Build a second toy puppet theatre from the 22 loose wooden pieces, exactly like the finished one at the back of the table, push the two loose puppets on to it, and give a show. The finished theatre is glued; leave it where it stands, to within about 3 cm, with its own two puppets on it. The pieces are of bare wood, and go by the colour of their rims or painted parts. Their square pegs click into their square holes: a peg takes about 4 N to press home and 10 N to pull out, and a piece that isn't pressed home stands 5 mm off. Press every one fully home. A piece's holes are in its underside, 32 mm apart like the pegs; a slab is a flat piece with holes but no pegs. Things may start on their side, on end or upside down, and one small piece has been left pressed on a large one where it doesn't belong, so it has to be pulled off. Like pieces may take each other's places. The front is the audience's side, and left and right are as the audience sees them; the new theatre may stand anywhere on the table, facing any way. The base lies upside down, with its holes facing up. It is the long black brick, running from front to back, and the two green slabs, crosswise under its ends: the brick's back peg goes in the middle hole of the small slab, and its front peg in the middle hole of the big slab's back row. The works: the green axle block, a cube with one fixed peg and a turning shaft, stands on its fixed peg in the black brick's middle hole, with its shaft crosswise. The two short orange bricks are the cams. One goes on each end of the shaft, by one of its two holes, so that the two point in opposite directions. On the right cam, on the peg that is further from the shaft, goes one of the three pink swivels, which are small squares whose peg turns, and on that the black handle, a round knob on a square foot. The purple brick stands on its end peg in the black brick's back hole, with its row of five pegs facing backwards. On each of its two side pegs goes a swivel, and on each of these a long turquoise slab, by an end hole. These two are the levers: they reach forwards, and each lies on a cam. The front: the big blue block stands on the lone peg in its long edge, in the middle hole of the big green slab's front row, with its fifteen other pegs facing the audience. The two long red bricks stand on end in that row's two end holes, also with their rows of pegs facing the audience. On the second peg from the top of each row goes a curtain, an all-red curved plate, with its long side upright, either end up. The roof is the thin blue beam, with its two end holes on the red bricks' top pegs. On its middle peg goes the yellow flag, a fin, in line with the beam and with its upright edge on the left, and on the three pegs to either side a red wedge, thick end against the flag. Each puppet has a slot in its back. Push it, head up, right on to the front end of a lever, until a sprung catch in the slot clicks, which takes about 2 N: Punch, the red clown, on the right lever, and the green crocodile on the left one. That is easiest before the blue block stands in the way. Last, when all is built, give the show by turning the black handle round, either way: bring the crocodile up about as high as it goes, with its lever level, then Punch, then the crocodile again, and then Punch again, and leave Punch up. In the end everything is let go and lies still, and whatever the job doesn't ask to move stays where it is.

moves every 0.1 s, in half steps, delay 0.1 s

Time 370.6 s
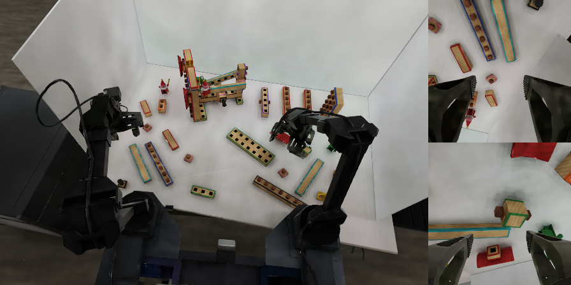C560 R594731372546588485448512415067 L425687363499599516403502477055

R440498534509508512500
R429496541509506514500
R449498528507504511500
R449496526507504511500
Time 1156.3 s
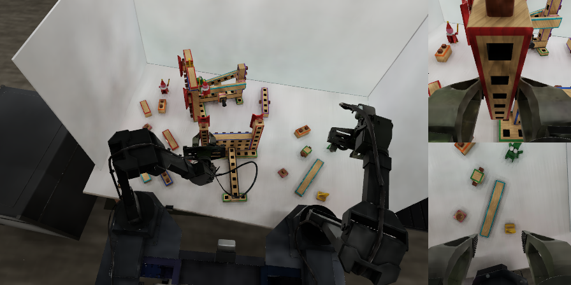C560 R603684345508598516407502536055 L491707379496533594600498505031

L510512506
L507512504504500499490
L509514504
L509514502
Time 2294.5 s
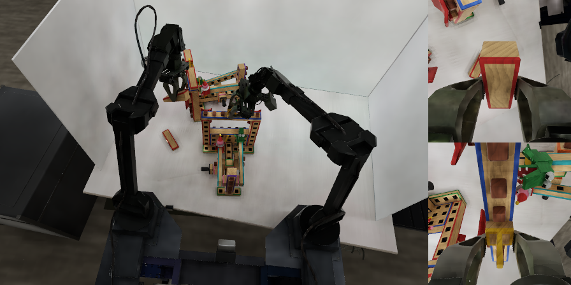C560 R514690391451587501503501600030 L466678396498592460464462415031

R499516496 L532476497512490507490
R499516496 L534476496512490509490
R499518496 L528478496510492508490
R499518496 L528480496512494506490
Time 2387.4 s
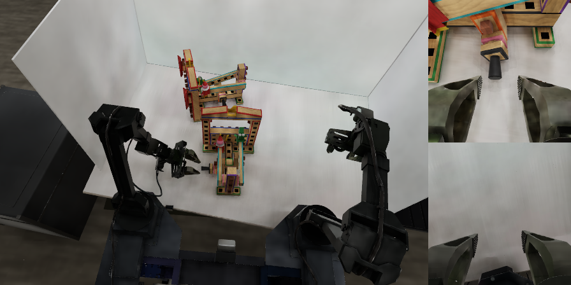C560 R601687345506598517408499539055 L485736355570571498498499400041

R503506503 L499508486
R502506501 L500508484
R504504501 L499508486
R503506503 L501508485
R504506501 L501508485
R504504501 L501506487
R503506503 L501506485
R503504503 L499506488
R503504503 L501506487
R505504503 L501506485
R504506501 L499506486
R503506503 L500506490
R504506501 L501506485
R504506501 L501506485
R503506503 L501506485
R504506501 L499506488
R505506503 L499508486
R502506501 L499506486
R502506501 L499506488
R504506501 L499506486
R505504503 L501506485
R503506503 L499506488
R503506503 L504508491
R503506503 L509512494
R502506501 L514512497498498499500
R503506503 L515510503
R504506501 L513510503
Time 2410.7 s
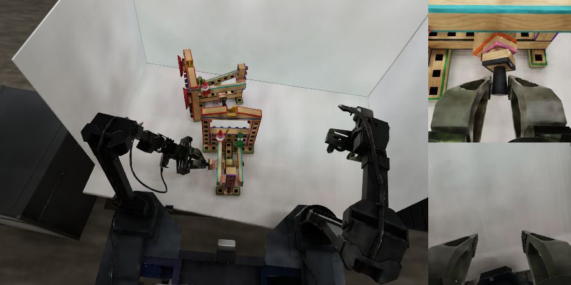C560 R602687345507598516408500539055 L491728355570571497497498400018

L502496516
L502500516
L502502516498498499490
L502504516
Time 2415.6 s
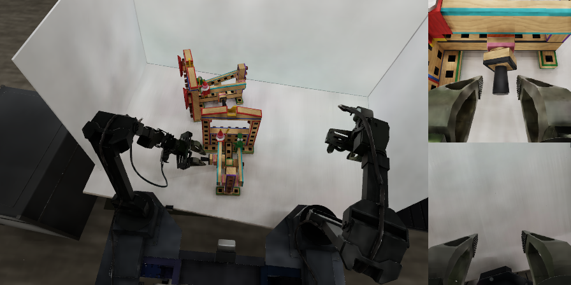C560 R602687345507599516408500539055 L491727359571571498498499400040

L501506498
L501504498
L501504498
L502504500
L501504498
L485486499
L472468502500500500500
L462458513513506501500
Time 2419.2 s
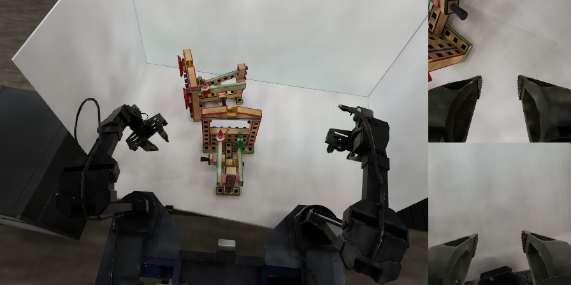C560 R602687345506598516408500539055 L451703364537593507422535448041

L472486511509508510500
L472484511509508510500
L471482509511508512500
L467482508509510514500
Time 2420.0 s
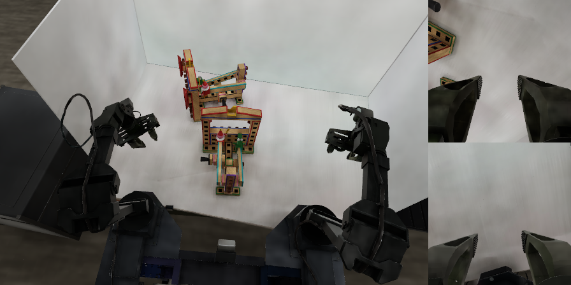C560 R602687345506599516408500539055 L441699364524596511412527461041

L467482508508508515500
L466482506508508515500
L464482506508508515500
L475484508506506509500
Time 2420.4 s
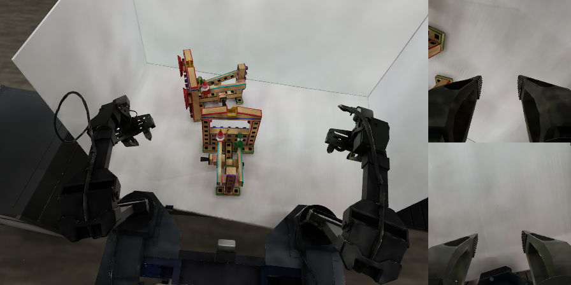C560 R602687345506598516408500539055 L436696364517598514408520467041

L477488507504506509500
L477484507507506511500
L475484506507504511500
L475482508506504509500
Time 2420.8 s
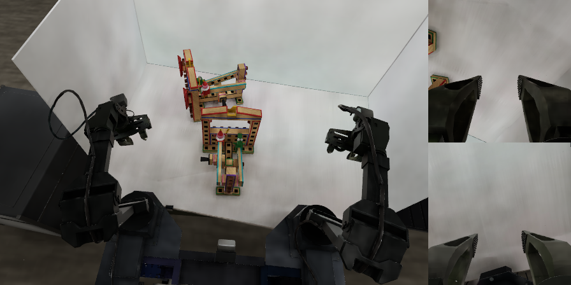C560 R602687345507598516408500539055 L432694363512598515406516471041

L477486505504504509500
L479486507504502509500
L481486506504504509500
L483488506504504507500
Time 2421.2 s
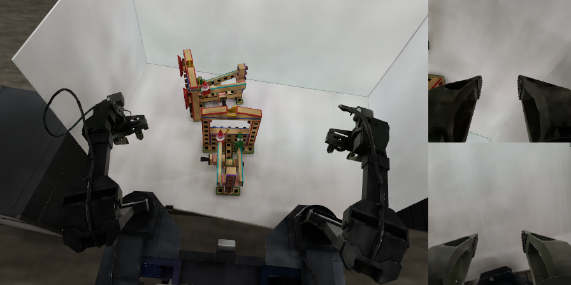C560 R602687345507598516408500539055 L429692363507598516404511474041

L485488508505502505500
L487492507
L475484506505504511500
L462474503506508517500
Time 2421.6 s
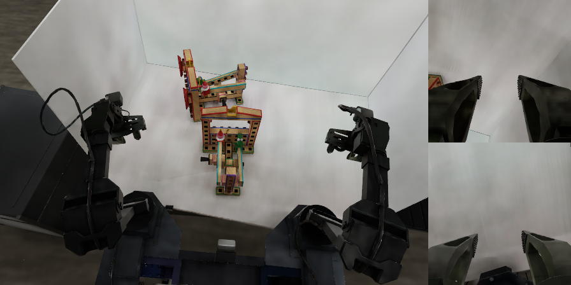C560 R602687345507598516408500539055 L427691362504598518403508476041

L470478503505506513500
L481486506504502507500
L494494508
L496496509
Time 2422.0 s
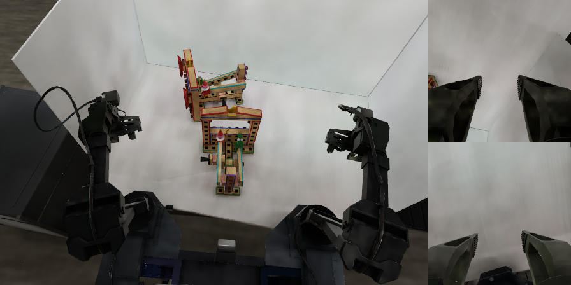C560 R602687345507598516408500539055 L423688361498598519402502479041

L496496511
L496496511
L498496511
L496496511
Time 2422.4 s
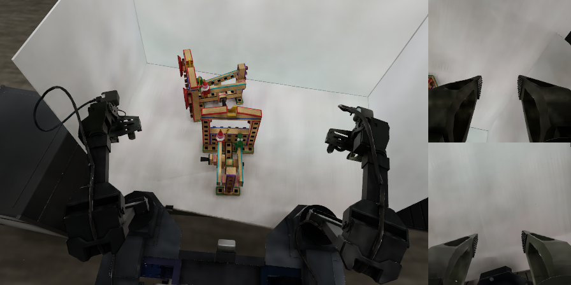C560 R602687345507598516408500539055 L423688361498598519402502479041

L498498509
L496498509
L496498509
L496496511
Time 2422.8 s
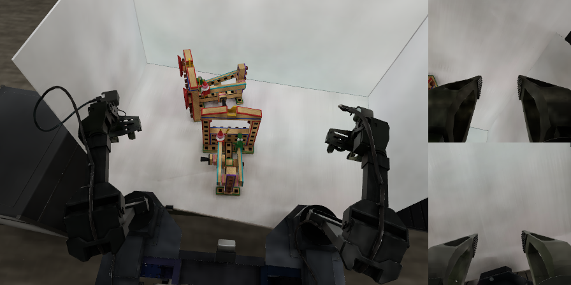C560 R602687345507598516408500539055 L423688361498598519402502479041

L496496509
L496496511
L496498509
L498496509
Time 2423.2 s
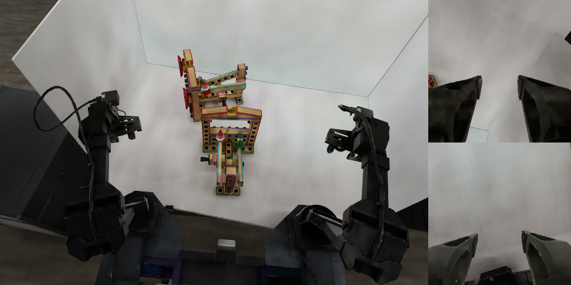C560 R602687345507598516408500539055 L423688361498598519402502479041

L498500509
L496496511
L496498509
L496498509
L500498508
L496496509
L496498509
L496498509
L496498509
L496496509
L498496511
L496498509
L496496511
L498496509
L498498511
L498496511
L496498509
L498498509
L498496509
done
